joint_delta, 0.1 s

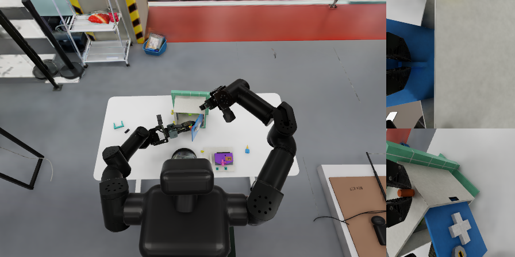R joints -94 -32 89 -76 84 -58 6, 608 -71 210, 38 36 -85, -66 75 3, 12. L joints -50 24 -65 -44 118 45 -38, 541 -25 120, 34 -94 0, 1 0 100, 8. Camera -122 -30 1256, 49 1 -87, 1 -100 -1

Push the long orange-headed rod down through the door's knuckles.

R521504480502448509589494 L500500500500500500500492
